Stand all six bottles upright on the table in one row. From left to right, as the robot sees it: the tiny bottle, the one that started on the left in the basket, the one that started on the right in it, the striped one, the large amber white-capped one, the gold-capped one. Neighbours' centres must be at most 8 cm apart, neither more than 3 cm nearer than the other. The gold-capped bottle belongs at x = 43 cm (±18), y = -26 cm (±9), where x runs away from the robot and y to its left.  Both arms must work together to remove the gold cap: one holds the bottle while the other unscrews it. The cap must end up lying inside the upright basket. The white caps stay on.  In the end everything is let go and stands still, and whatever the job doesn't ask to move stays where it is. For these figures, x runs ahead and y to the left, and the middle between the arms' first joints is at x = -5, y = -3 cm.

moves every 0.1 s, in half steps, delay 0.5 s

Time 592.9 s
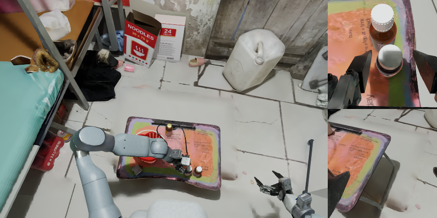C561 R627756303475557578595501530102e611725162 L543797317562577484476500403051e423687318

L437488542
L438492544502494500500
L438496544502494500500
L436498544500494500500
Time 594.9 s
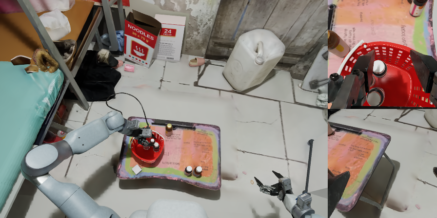C561 R627756303475557578595501530102e611725162 L492775349564576493488501401045e392677293

L485526510
L489516506
L493516505
L496516503
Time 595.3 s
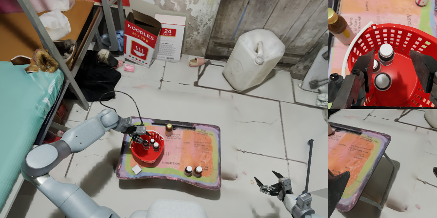C561 R627756303475557578595501530102e611725162 L484779354564577494490501401045e392679293

L496518501
L496516503
L496518503
L498514502
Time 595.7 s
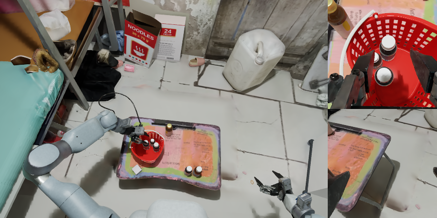C561 R627756303475557578595501530102e611725162 L482784356564577495491501400045e392681294

L498508500
hold
hold
hold
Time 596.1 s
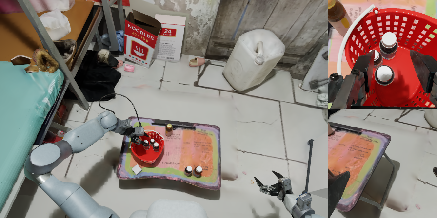C561 R627756303475557578595501530102e611725162 L481786356564577495491501400045e392682294

L514520500
L530538498500498500500
L543548491
L549550491
L545546491
L536540495
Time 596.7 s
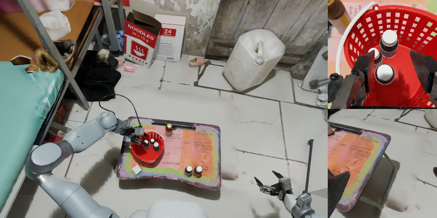C561 R627756303475557578595501530102e611725162 L481788356564577495492501400045e393683295

L526528498
L520520499
L512508500500500500469
L506500501500500500469
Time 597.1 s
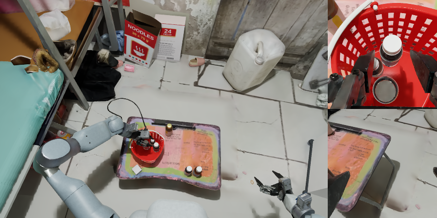C561 R627756303475557578595501530102e611725162 L489798355564577496492501400045e397686301

L505496503500500498479
L502496502500500498485
L502496502500500500485
L502496502500500500485
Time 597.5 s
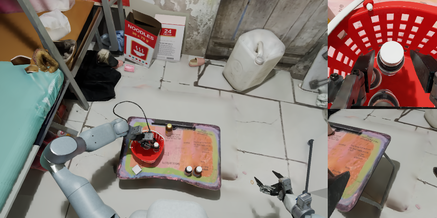C561 R627756303475557578595501530102e611725162 L494804355564577495492500400040e400689305

L502480502
L502466500
L502442502
L500426500
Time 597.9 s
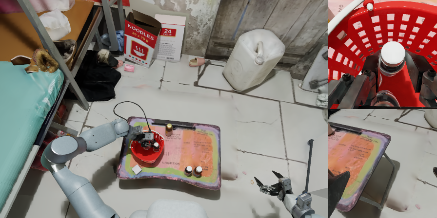C561 R627756303475557578595501530102e611725162 L494804355564577495492500400030e401689305

L502408502
L502400502
L503400504
L501406504e494454473
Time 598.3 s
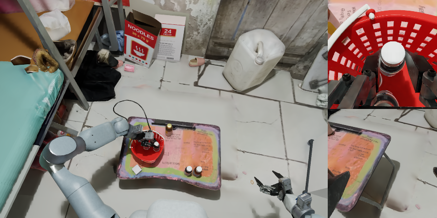C561 R627756303475557578595501530102e611725162 L494800355564577495492500400030e400686304

L500420502e496460476
L496434501
L498464498
L498488502
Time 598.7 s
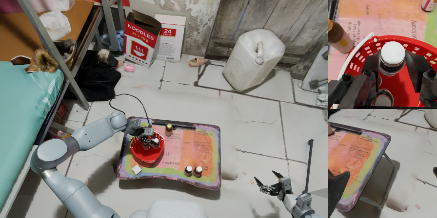C561 R627756303475557578595501530102e611725162 L494782354564577495492500400030e397679298

hold
hold
L519500477500506500490
L540500456500514500490
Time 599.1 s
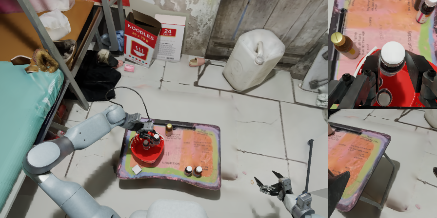C561 R627756303475557578595501530102e611725162 L495767355564577495492500400030e396672294

L533500465500512500490
L533504467500512500490
L540512458500516500490
L552514442500520500490
L533510463500512500490
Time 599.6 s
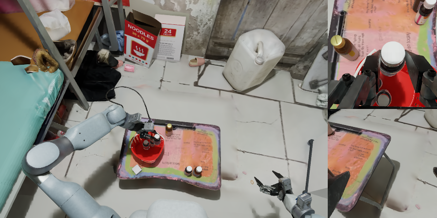C561 R627756303475557578595501530102e611725162 L497767352564577494490500401030e396672294

L531516465500514500490
L538526460500516500490
L547534447498520500490
L531524463500514500490
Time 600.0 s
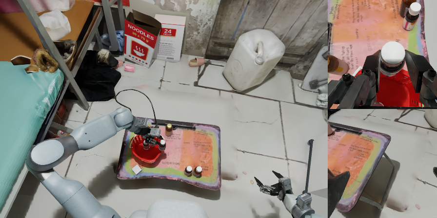C561 R627756303475557578595501530102e611725162 L504768344563577487479500402030e399671297

L530526469500512500490
L535536464500516500490
L542546453500520500490
L528530470500512500490
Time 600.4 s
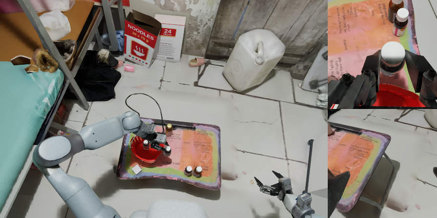C561 R627756303475557578595501530102e611725162 L512772336561577480469500405030e404671301

L526532472498512500490
L531544467500516498490
L536554460500518500490
L521532477500510500490e536510521
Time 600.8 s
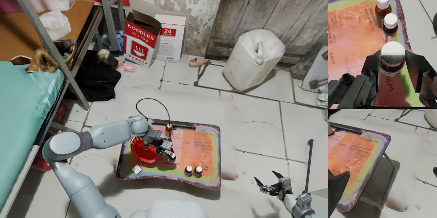C561 R627756303475557578595501530102e611725162 L519778329558577474459500409030e410673306

L516538485500508500490
L512558488500508500490
L508552487
L501546496
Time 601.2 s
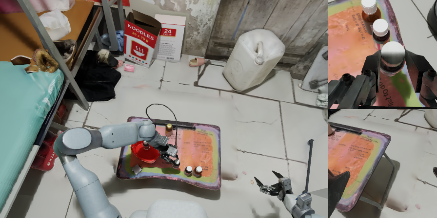C561 R627756303475557578595501530102e611725162 L525786322555577468449500414030e417676312

L500550502
L498546498
L498532498
L498516502500500500515
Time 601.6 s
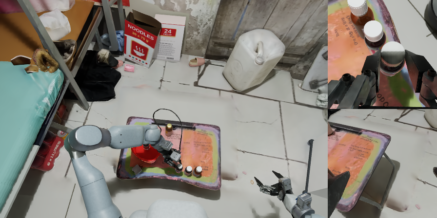C561 R627756303475557578595501530102e611725162 L529795318553577464444500417030e424680316

L498508500500500500515
L498504500500500502513
hold
hold
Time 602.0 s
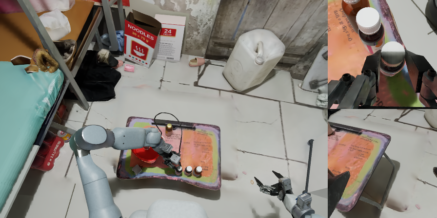C561 R627756303475557578595501530102e611725162 L529803317553576464444500417030e426685319

hold
hold
hold
L500478502
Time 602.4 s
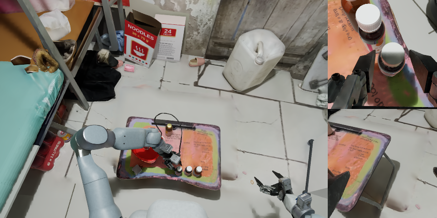C561 R627756303475557578595501530102e611725162 L529804317553577464444500417043e426686319

L500454502
L488430512507508503500
L475418522513516508500
L463438538516516510500
L454466545513514508500
L446484546511512508500
L443492551511512508500e504474489
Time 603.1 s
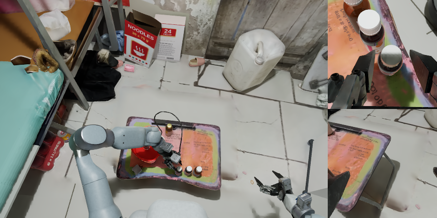C561 R627756303475557578595501530102e611725162 L528799318551578463443499418044e426682318

L443496551511514508500e507476493
L443502551512514510500
L445500549512512510500
L445500549512512510500
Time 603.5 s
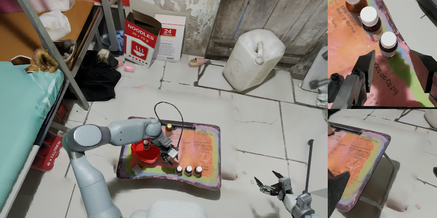C561 R627756303475557578595501530102e611725162 L520789324542584465434502425044e425672314

L445500549511512508500
L445500549511514508500
L443498549512514510500
L445498549511512508500
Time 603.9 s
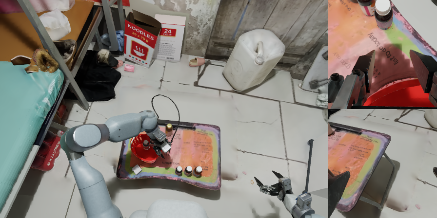C561 R627756303475557578595501530102e611725162 L508788334533589468426503433044e426669313

L445500549511512508500
L444500545509512509500
L451498540509510509500
L461498534507508507500
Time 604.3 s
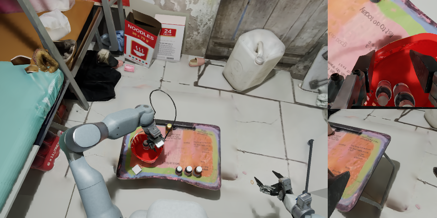C561 R627756303475557578595501530102e611725162 L496788343524593473419503441044e426667312

L468500527507506505500
L473502522505506503500
L480500515502504502500
L484500513502502502500
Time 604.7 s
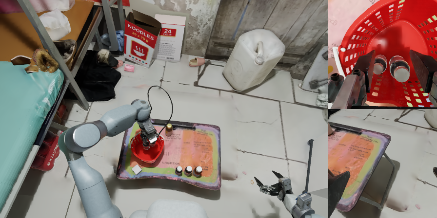C561 R627756303475557578595501530102e611725162 L486788352515596478414502449044e426666311

L485502508502502502500
L487502510502502502500
L488500512502502502500
L487500510502504502500
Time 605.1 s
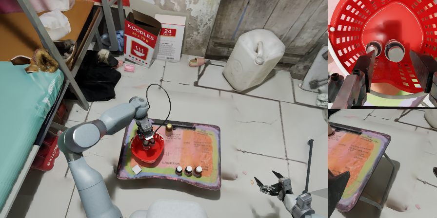C561 R627756303475557578595501530102e611725162 L480788357511598482412501453044e425666311

L487500510e486512500
L491500507502502502500e484514500
hold
L504500497
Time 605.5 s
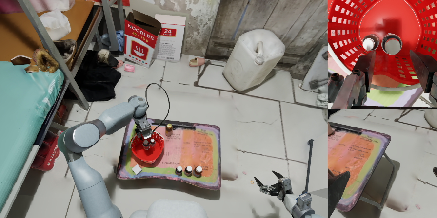C561 R627756303475557578595501530102e611725162 L477788359509598483411500455044e425666311

hold
hold
hold
hold
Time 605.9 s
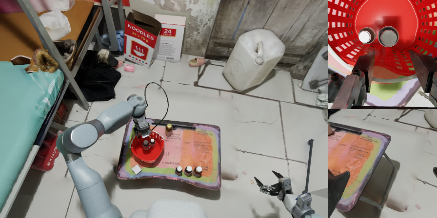C561 R627756303475557578595501530102e611725162 L475788361507599485410500457044e423667311

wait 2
L503528495
L505554491
L506566483
L504562485
L504548489
L503536491
L502518498500500500469
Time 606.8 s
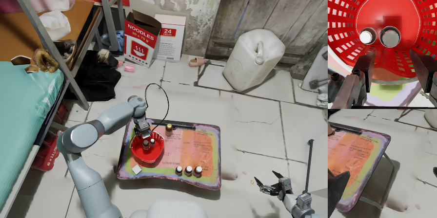C561 R627756303475557578595501530102e611725162 L475791361507599485410500457044e423669312

L500508498500500500469
L498502502500500500478
L498502502500500500485
L498502502500500500485
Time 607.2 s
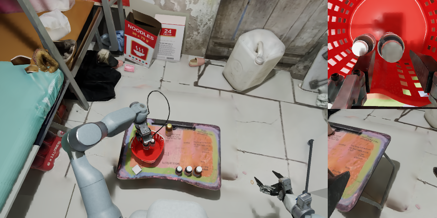C561 R627756303475557578595501530102e611725162 L476802359507599485410500457044e424674315

L498502500500500500485
L498486500
L498468500
L500440502
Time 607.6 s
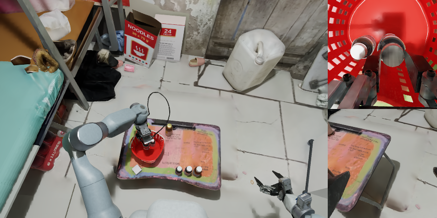C561 R627756303475557578595501530102e611725162 L476803358508598484410500457029e425674315

L503424504
L507406503
L507396503
L505398505
L505406505
L505418503
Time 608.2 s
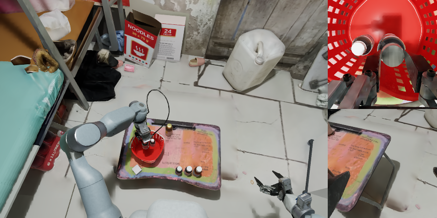C561 R627756303475557578595501530102e611725162 L475797358507598484410499456029e424671313

L505426503
L503454504
L503480506
L500496502
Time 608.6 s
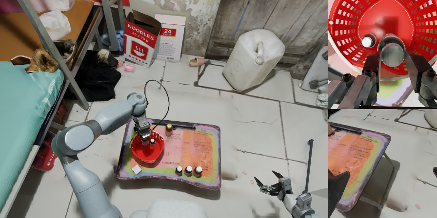C561 R627756303475557578595501530102e611725162 L476778358507598484410499456029e422662308

L502496500
L502496500
L502496500
hold
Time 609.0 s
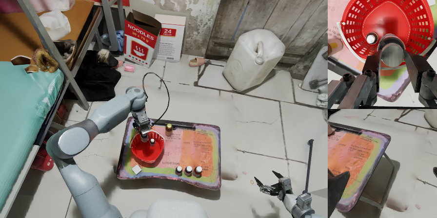C561 R627756303475557578595501530102e611725162 L476767358507599484410500457029e421658304

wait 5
L517500479
L536500460500504500490
L551500446500508500490
L554500443500506500490
L551500446500506500490
L549502446500506500490e527472492
L550502444500506500490e531472491
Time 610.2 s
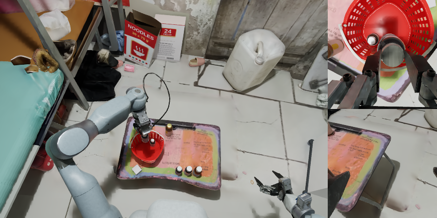C561 R627756303475557578595501530102e611725162 L478767356508599485410500457029e421657304

L544502445500506502490
L546502445500506502490
L552500444500506500490
L550500444500506500490
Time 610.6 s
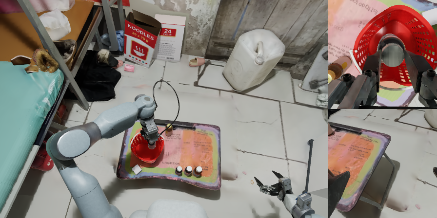C561 R627756303475557578595501530102e611725162 L488766346508598484408501460029e424653302

L548510444500506500490
L549520446500506500490
L545524447498506500490
L533544461498506502490
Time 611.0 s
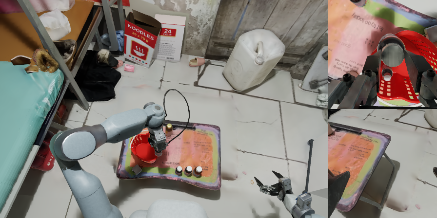C561 R627756303475557578595501530102e611725162 L498766335507599484407500463029e429649301

L520562473500506502490
L513570478498506500490e514544538
L504574483498506500490e506552542
L505576491
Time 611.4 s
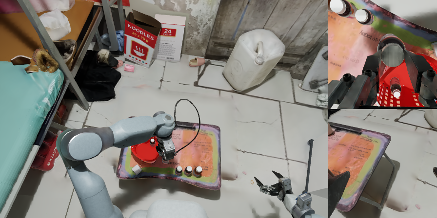C561 R627756303475557578595501530102e611725162 L508768325507599484406501466029e435647302

L501568494498504500490
L497570496
L498574498e505560536
L495568497e499562533
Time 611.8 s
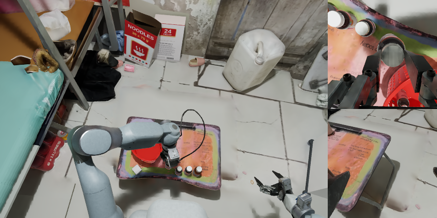C561 R627756303475557578595501530102e611725162 L512780320505599484404501471029e440652307

L501556494
L504538499
L500528500
L498516500500500502515e491524509
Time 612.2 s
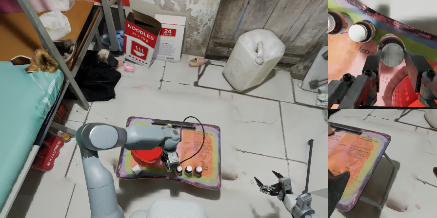C561 R627756303475557578595501530102e611725162 L513793320505599484404501473029e442660313

L498508500500500502515e489520508
L504502499500500498512
hold
hold
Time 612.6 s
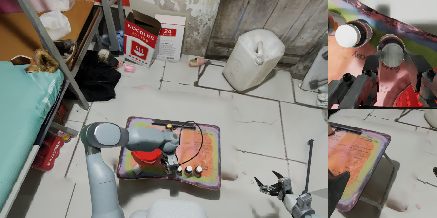C561 R627756303475557578595501530102e611725162 L513803319506598483404501473029e442669317

hold
hold
L500480500
L498458498
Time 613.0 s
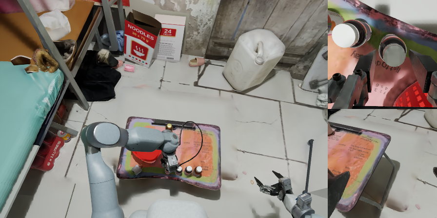C561 R627756303475557578595501530102e611725162 L513804319505599484404500473042e441671318

L491432518512504502495
L482420531523508505495
L472440545525508504500e471456470
L464468554523508505500e468478478
L459486553519506503500
L460492555519506503500
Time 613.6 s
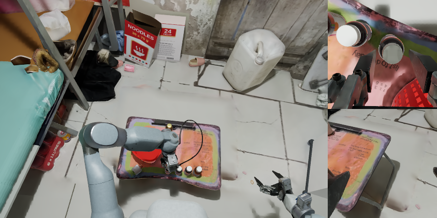C561 R627756303475557578595501530102e611725162 L512799320505599484404500473041e439668317

L456498559521504505500
L456500557519504505500
L456500555519506505500
L458500555519506503500
